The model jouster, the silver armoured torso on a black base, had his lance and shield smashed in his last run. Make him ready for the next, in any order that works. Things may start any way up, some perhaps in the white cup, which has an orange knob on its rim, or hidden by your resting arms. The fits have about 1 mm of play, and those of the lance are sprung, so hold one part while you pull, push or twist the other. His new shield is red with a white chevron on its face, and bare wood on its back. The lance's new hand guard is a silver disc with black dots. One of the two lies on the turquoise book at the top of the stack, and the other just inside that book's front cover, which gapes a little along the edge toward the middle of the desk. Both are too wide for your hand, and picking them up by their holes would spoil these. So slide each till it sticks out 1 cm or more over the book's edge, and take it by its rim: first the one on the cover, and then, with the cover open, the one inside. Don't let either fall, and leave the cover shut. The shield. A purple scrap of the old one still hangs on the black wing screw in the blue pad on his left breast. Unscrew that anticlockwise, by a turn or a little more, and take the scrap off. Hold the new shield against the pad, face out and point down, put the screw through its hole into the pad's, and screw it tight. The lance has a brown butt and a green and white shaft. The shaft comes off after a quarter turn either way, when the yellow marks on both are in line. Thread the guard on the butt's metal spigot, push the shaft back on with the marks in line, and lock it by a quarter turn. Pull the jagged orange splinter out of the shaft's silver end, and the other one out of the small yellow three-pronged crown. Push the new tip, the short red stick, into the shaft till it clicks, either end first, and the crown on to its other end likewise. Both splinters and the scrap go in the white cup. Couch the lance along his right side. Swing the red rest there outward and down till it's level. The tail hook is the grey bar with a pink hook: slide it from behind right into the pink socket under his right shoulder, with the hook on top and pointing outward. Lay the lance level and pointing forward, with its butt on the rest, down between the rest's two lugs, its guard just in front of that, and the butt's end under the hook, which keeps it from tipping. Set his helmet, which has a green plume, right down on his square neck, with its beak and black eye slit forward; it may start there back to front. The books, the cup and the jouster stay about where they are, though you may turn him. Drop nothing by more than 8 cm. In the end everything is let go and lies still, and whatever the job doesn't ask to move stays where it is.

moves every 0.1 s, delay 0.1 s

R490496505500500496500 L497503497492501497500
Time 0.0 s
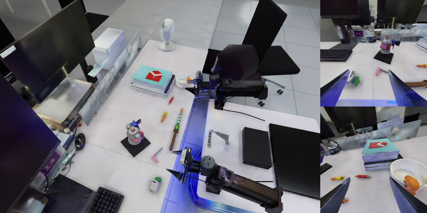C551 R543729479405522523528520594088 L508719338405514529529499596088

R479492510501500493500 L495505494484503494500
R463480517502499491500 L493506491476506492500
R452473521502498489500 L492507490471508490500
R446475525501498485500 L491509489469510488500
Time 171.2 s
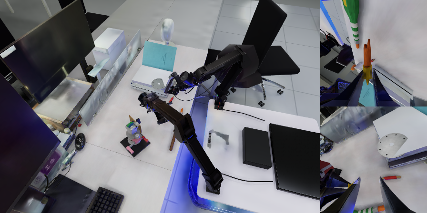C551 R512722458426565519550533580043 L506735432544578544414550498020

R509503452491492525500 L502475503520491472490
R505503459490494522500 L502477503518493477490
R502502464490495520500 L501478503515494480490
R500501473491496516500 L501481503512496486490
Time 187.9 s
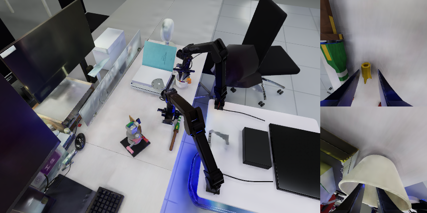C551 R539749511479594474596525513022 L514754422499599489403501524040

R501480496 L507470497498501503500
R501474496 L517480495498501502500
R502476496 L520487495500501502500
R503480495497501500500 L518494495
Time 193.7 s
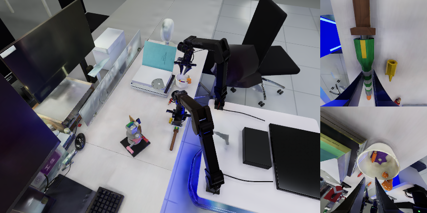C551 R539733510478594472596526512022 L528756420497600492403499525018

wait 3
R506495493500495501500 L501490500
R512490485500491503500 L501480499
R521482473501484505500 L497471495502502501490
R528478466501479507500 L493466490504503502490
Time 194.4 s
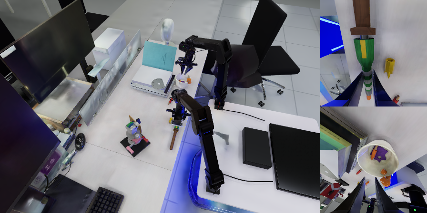C551 R542730506478593471594528519022 L528752419498600492403500526018

R530476460501475508500 L481469479509507506490
R529477457500474508500 L471476468512511510490
R524478453499471509500 L462479465514513514490
R520480450499469510500 L460478468516514516490
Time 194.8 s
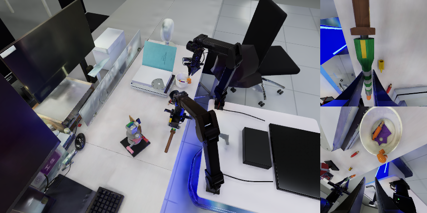C551 R553720492477591467581537546022 L522742409491600502406491534018

R513483446499468511500 L463479471514514517490
R508485445499467511500 L465480473512513518490
R500489444498467511507 L469482477510511517490
R495492445497468511507 L472483480508510516490
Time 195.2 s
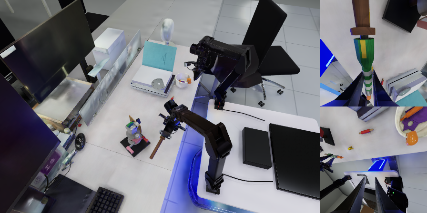C551 R557713473480588458549546574023 L509736395475595520416468544018

R488495446497469512511 L478486486506508513490
R482498447497470512508 L483488491505507511490
R476501449497471512505 L488491495505505508490
R471504450496473512500 L491492497505504507490
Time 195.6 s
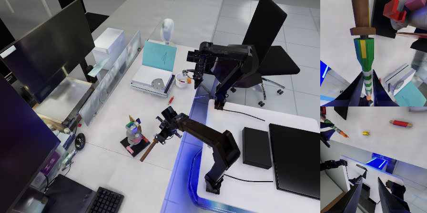C551 R553711454486585449513552584035 L502733389465590527424456548018

R465506452496474512500 L494494501504502505490
R462507452496475512500 L496495504503502503490
R460510455496476512500 L497496504502501502490
R458511458495478512500 L497496504
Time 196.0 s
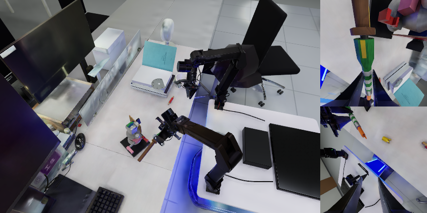C551 R540714434495581442473555579035 L501732387462588530428452549018

R457513462495480511500 L497496504
R458513464496481510500 L497496504
R463512468496483508500 L497496504
R468510471496485507500 L497496503
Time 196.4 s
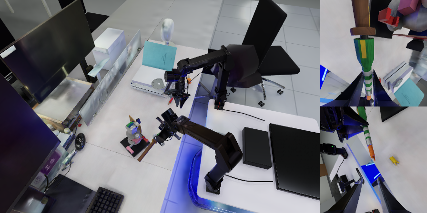C551 R524719420501579438448553567035 L501732387462588530428452549018

R476508478496488506500 L497497503
R481506482497490505500 L498497502
R487504487498493503500 L499497502
R491504489498495502500 L499498502
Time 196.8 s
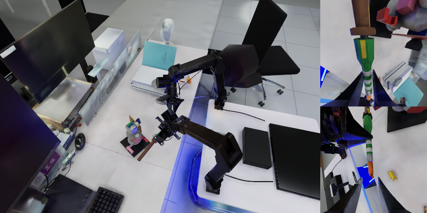C551 R515722413505577436436551557035 L501731388462587530428451549018

R497502493498497500500 L498498502
R499501495 L498498502
R500500497 L498498502
R501500497 L498498502
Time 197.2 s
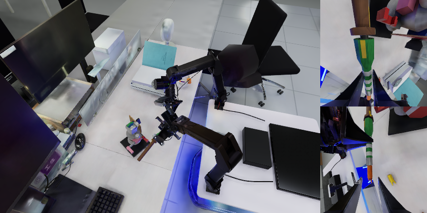C551 R513723411506577436434551555035 L501731388462587530428451549018

R501501497 L498498502
R501501497 L499498501
R500501497
R500501497
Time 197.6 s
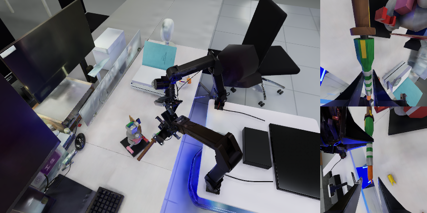C551 R513723411506577436434551555035 L500731388461587531428450549018

R501501497
R501500497
R501500497
R501500497
R501501497
R501500497
R500501498
R500501498
R500501498
R500501498
R500501498
R500501498
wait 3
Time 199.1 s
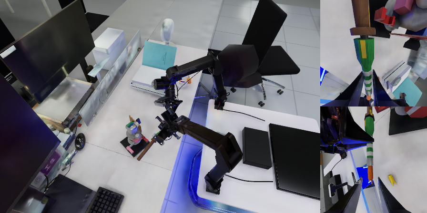C551 R514723411506576436434552555035 L500731388461587531429450549018

hold
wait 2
R501506496
R502512492499499501500
R502510493
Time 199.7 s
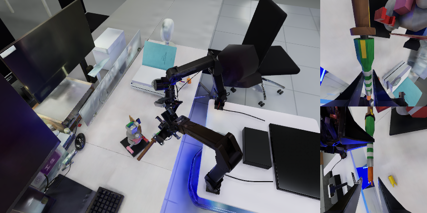C551 R514725410507576435433552554035 L500731388461587531429450549018

R501507494
R500507495500500501500
R501507495
R500506496
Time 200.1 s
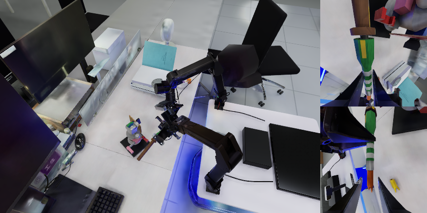C551 R515728407507575435432552552035 L500731388461587531429450549018

R500507496
R500507496
R500507497
R500507498
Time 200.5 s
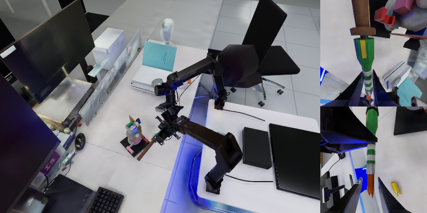C551 R515730405507575434431551551035 L500731388461587531429450549018

R500507498
R499505499
R499503501
R499502502501501500464
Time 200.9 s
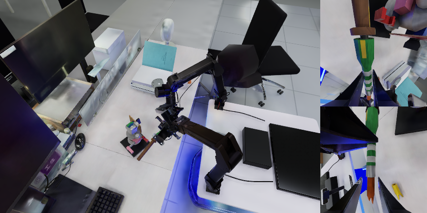C551 R515731404507575434431552551035 L500731388461587531429450549018

R499502502501501500464
R499502502501501500478
R500502502501501500486
R500502502501501500486
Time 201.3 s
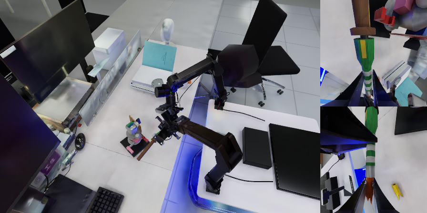C551 R515731404507575434432552552014 L500731388461587531429450549018

R500501502501501500486
R500501503
R500501503
R500501503
R500501502
R500501502
R500501502
R500501503
R500501502
R500501502
R500501502
R500501502
R500501502
R500501502
R500501502
hold
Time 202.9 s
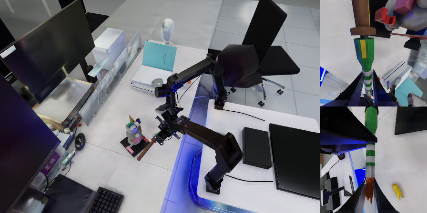C551 R515731404507575434432552552014 L500731388461587531429450549018

hold
hold
hold
R500500501505498497490
R500499502510496493490
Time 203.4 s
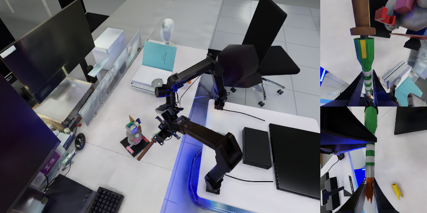C551 R515731404507576435432551553014 L500731388461587531429450549018

R504501504509496493490 L498501496498499501490
R508504507506498494490 L496502492496498501490
R510504508504500494490 L494502490495497502490
R511505509504500493490 L491502486494495504490
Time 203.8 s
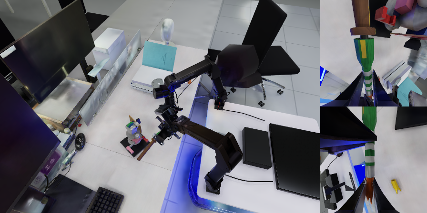C551 R515731405513580442433550554014 L501731388461587531428450549018

R514506511505501493490 L489502484493494505490
R514505511504500493490 L488502484493494505490
R510501506501500496490 L493502489496497503490
R507497504499500498490 L496502492497498502490
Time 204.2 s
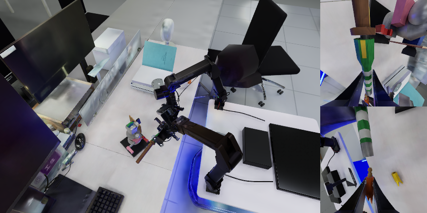C551 R520734409519583448437551559014 L498731384456587525428450548018

R506497503499500498490 L497502492496498502490
R504496502 L498502493496498501490
R505496502 L499502494497499501490
R505496503 L500502496
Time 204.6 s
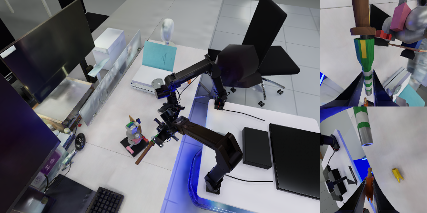C551 R521734411521584449439552560014 L497731383455586522428450548018

R504496501 L499502497
R502496499 L499502496
R500496497 L499502496
R500496497 L499502497
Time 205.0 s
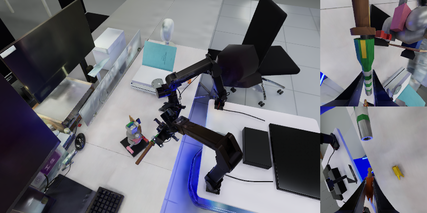C551 R523734413521584449439552560014 L497731383455586522428450548018

R500496497 L499502497
R500496497 L499502497
R500496497 L499502497
R500496497 L499502497
R500497497 L500502497
R500497497 L500502498
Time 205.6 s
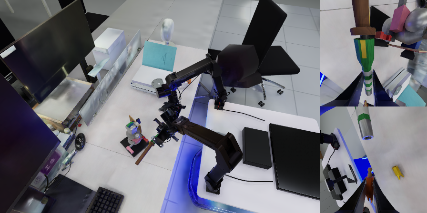C551 R523734412521583449438552559014 L497731383454586521428450548018

R500498498 L500502499
R500498498
R500498498
R500498498
R500498498
R500498498
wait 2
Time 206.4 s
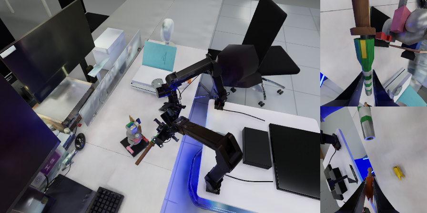C551 R523733412521583448439553559014 L497731382454586521428450548018

hold
hold
R504498510501499501490 L504495502496507503490
R508497519501498502490 L508489504492514506490
R508491537503494506490 L511482507487522510490
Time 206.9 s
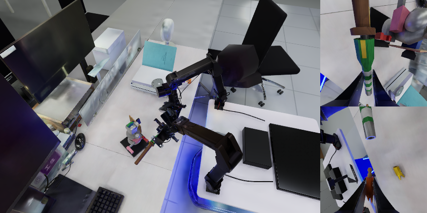C551 R524732413520582447437552558014 L497731382453586520431450553018

R506487548504490509490 L513477510484527513490
R506484557505488511490 L512478510483530514490
R508484558506486511490 L511482509482530514490
R509485559507484511490 L510485510481530514490
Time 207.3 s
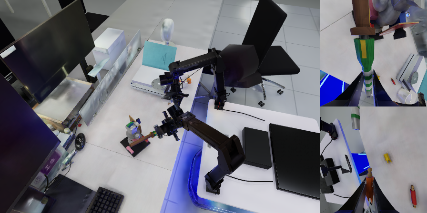C551 R525725431515586451426543552014 L501724386448583521461455581018

R509485559508483511490 L509485512480530514490
R509488560508481511490 L508487512480529514490
R510490561509479511490 L507489512479528514490
R510493562510477510490 L506492512479528513490
